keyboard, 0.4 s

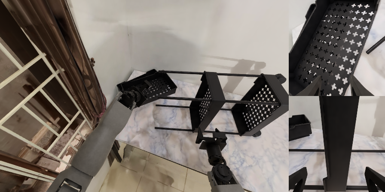R 307 676 305, 9 16 98, 100 0 -9, 80. L -28 664 527, 31 68 67, 69 32 -64, 41. Base. Head 0 52. Camera 833, -1 79 62, 100 2 0

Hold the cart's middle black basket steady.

R> d2 w8 x1 L> d27 f15 w14 k11 e9 j4
